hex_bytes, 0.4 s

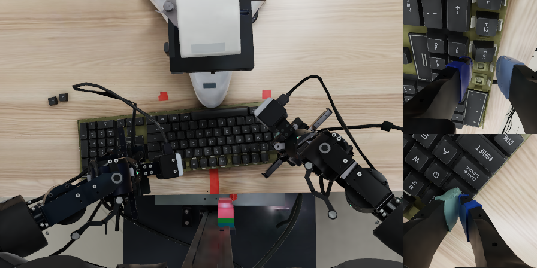R 127 814 51, -18 96 20, 70 -2 71, 0. L -159 809 -14, 1 100 4, 15 4 -99, 21. Camera 853, -4 100 7, 100 4 0

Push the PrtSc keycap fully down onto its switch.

8038007F67FD80480CFFF7EF80F7D9800800800CE1
